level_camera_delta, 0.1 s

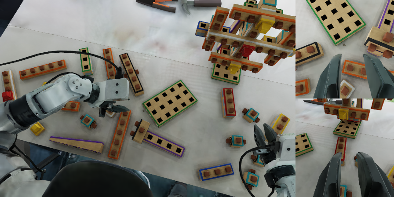R 292 543 141, -6 31 95, 100 0 6, 21. L -61 574 219, 66 75 4, -1 6 -100, 28. Camera 687, 0 92 38, 100 0 0

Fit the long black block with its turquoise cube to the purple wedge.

R500500500500500500499 L494502524503486480499
